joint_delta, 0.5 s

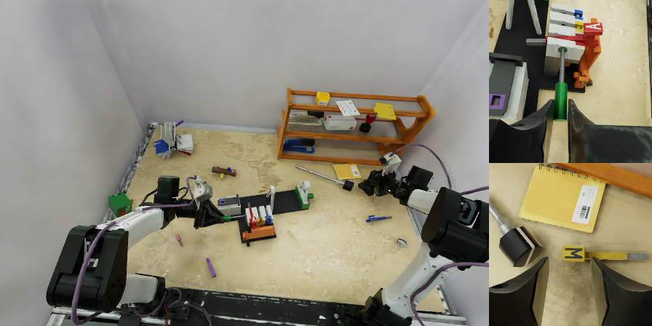R joints -21 116 64 11 -42 -26, 472 -397 41, 78 39 -49, 42 -91 -7, 46. L joints -3 80 31 -1 71 36, 247 144 102, 18 -95 -26, -95 -23 21, 14. Camera -83 53 819, 62 4 -79, 8 -100 2

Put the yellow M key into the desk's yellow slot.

R512514511519523518501 L500499499503513500486
